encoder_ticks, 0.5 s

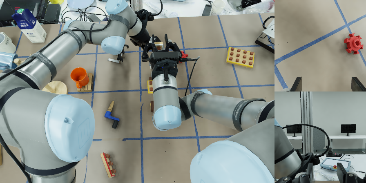R joints 112 -58 116 -239 -112 0, 616 -83 300, 100 1 -1, 1 -100 0, 43. L joints -105 -137 -66 -56 65 10, 726 -68 95, 5 -45 -89, -46 -81 38, 81. Camera 177 -20 802, 42 4 -91, -2 -100 -5
3324,1392,3369,-671,776,2043,43,858,489,1298,1405,2785,2158,81

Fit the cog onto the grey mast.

3324,1392,3369,-671,776,2043,43,842,369,1456,1316,2668,2616,81
